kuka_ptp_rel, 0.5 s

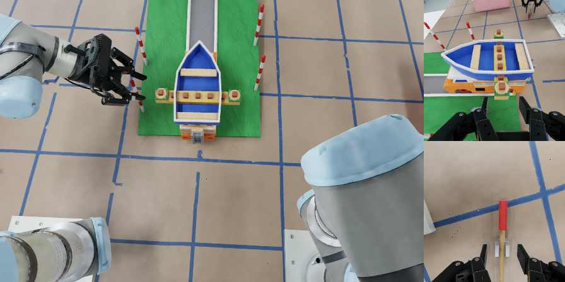R joints 24 -106 153 -138 -90 -140, 223 -549 28, 0 0 -100, 96 -29 0, 50. L joints -76 -79 -128 -67 45 108, 422 145 214, 12 -70 -70, -99 -2 -14, 53. Camera -4 -44 900, 39 1 -92, 5 -100 1

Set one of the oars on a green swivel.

R: PTP_REL {A1 -0.18, A2 1.07, A3 0.44, A4 -1.50, A5 0.00, A6 -0.17}
R: GRIP(50.4)
L: GRIP(53.2)
